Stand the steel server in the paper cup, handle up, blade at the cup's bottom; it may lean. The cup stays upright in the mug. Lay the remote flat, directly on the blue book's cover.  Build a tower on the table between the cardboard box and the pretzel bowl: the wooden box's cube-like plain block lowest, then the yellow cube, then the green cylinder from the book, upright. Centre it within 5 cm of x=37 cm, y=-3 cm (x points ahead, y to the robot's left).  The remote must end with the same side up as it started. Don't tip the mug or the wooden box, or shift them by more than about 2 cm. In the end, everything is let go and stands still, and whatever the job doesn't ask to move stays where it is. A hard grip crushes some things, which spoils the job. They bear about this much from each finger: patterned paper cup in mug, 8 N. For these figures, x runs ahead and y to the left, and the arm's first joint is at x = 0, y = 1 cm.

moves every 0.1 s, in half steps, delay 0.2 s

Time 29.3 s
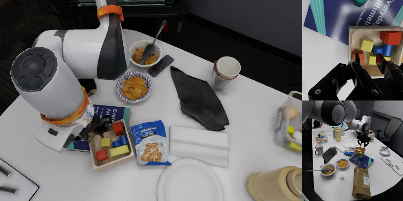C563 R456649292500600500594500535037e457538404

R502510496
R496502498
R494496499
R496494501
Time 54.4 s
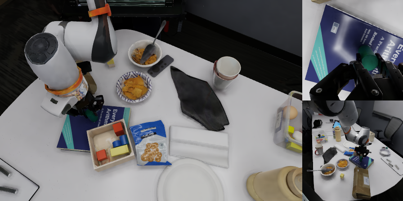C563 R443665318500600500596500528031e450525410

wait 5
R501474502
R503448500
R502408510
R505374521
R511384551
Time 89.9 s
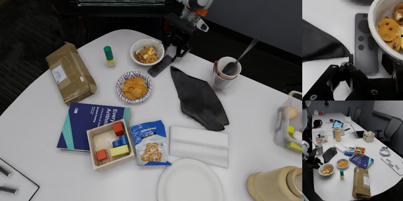C563 R515681395455577454426498568056e497521422

R502510503498504497500
R502508503
R501506502
hold
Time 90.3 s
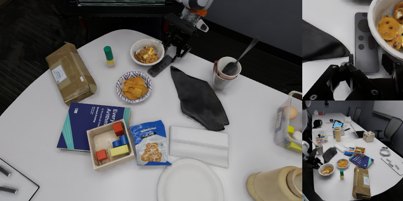C563 R515681395456577454427499569056e497522422

hold
hold
hold
hold
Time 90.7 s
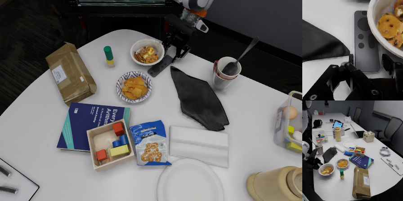C563 R515682395456577454428500569056e497522421

hold
R501498502500500500460
R501498502500500500460
R501498502500500500460
R500498500500500500460
R500498500498500501460
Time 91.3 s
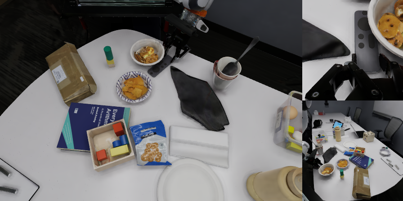C563 R515682395456577454428500569047e497522421

R500498500498500501460
hold
hold
hold
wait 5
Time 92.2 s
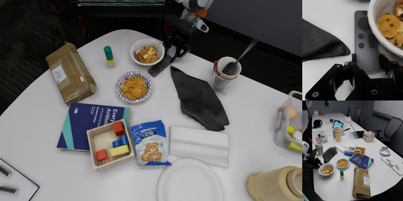C563 R516682395456577454428500569047e497522421

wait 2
R502486496
R508472490
R518452470
R527436452
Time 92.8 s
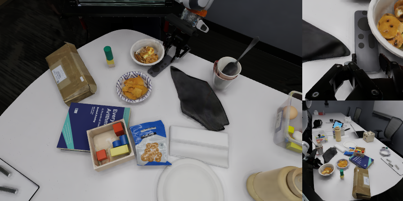C563 R516682395456576453428500569047e497522422

R527412447
R520396452
R501376463
R485362471505498504490
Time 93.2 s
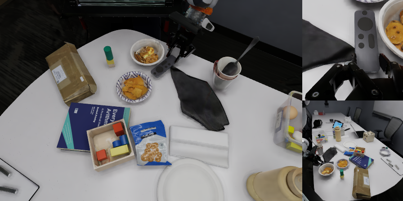C563 R520675389456576452428502570047e495518424

R456384468505498504490
R435408462504496502490
R420444456506496501490
R416472453509496499490
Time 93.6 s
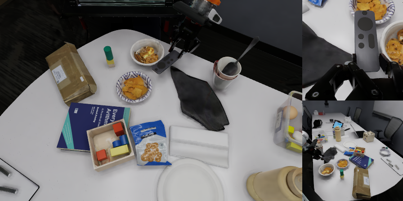C563 R518657382454575452429502570047e489507430

R419486447509496499490
R421492443508494497490
R426492442508494497490
R428490443505494497490
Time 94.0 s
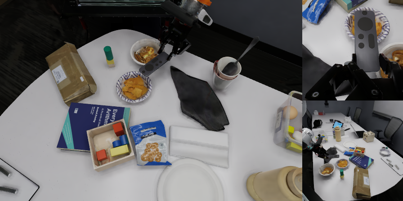C563 R506654374453575453430501571047e482503432

R430488441505494497490
R432488440505492497490
R432488438505492497490
R433488435505492497490
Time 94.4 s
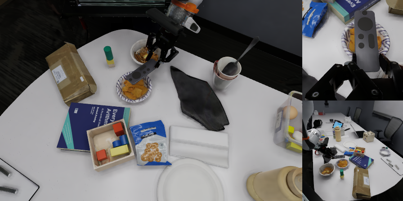C563 R494654365453575453430501571047e477503430

R434488434505494497490
R434490434505494497490
R434490434505494497490
R434494434505492497490
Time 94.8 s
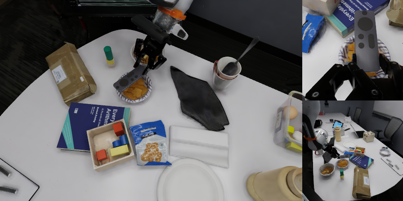C563 R484654358453575453430501571047e473503429

R433496432506492498490
R433500432508494497490
R433504432508494497490
R434506429507492495490
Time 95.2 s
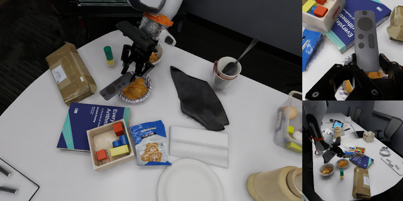C563 R472652347453575453430501571047e468504427

R434508429507492495490
R432508430505492497490
R432508430505494497490
R434508429505492497490
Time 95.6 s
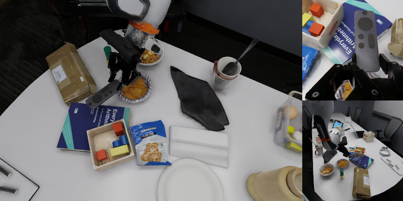C563 R461651338453575453430500571047e463506425

R434510429505492497490
R433510428505492497490
R435528431505492497490
R438544436505492497490
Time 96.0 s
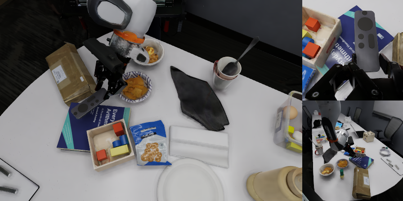C563 R452651330453575454430500572047e460508422

R456564450505492497490
R473574465505492497490
R487574475505492497490
R496552481504494495490
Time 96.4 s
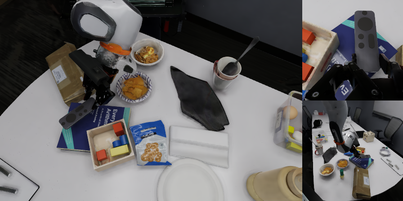C563 R442657323453575454430500571047e456515417

R499542481501496494490
R499532484501496494490
R498530487501496494490
R499528491501496494490
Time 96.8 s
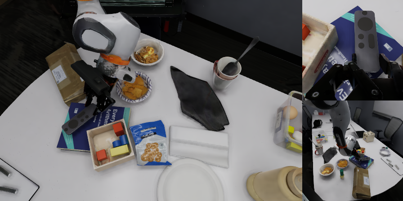C563 R442664321453576454429498570047e455521412

R499524491501496494490
R497522492
R497522492
R498524494
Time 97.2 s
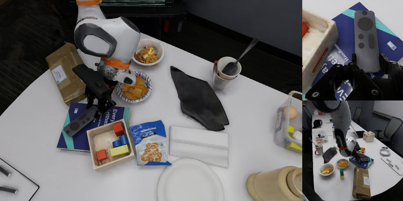C563 R442668321453576454429498570047e455523411

R498522494
R497518495
R498512494
R495506493
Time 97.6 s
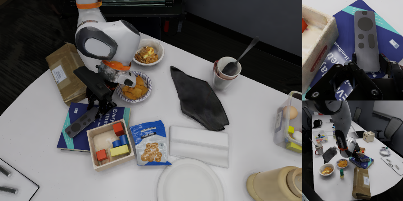C563 R442670321454576454429498570047e455525410

R495504493
R497502495
R497504495
R498504497
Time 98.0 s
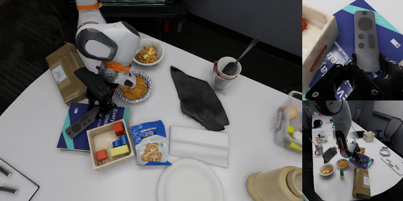C563 R442671321454576454428499570047e454526410

R499504498
hold
hold
hold
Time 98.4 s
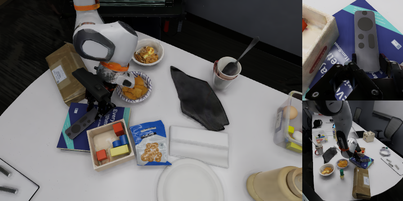C563 R442671320456577454428500569047e454526409

hold
hold
R500498500500500500517
R500498500500500500517
R500498500500500500517
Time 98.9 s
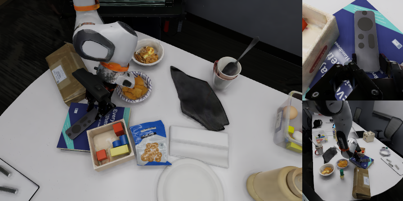C563 R442671320456577454428500569046e454526409

R500498500500500500511
hold
hold
hold
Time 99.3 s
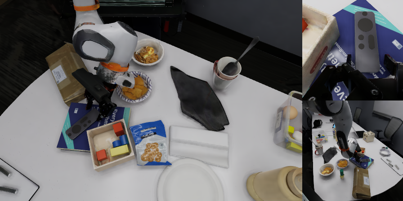C563 R442671320456577454428500569064e454526409

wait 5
R507480510
R514462517
R527426532
R538394547
R538388554
R532394556
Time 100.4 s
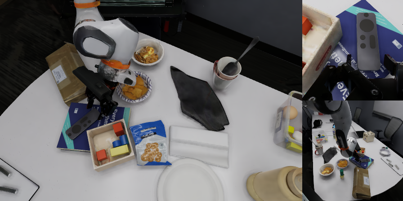C563 R445666321457577453427502569064e455521412

R516426547503502505500
R505458538505502507500
R496480529505502507500
R493492522505500507500
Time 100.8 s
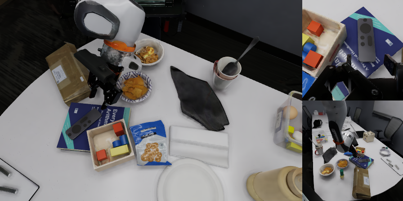C563 R450653325458577452428503569064e457512419

R494494516505500507500
R494492512505500507500
R493490507502502506500
R493490505
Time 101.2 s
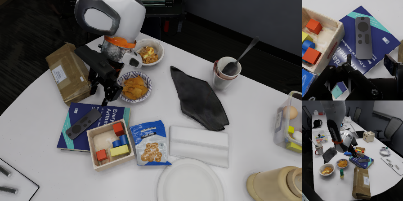C563 R450653327457577453428502569064e457510420

R497494502
R498496501
R498500501
hold
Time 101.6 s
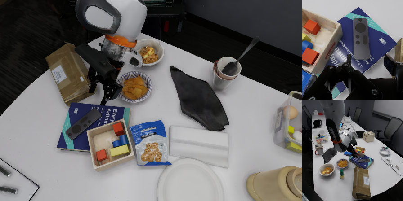C563 R449652328455577454428500569064e458510421

hold
hold
hold
hold
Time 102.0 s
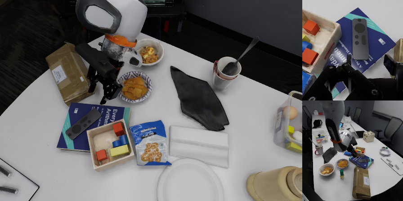C563 R449652328455576454428500570064e458509421

hold
hold
hold
hold
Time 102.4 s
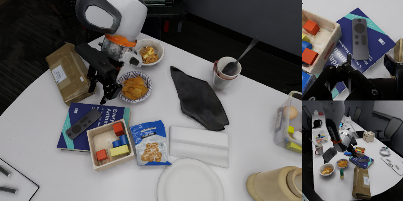C563 R449652328455576454428500570064e458509421

hold
hold
hold
hold
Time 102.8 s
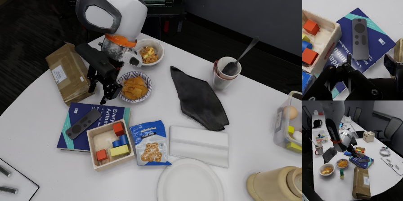C563 R449652328455576454428500569064e458509421

hold
hold
hold
hold
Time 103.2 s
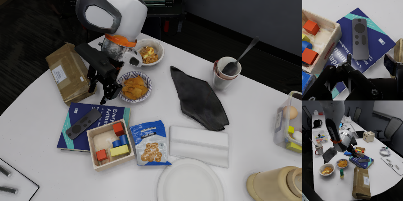C563 R449652328455576454428500569064e458509421

done
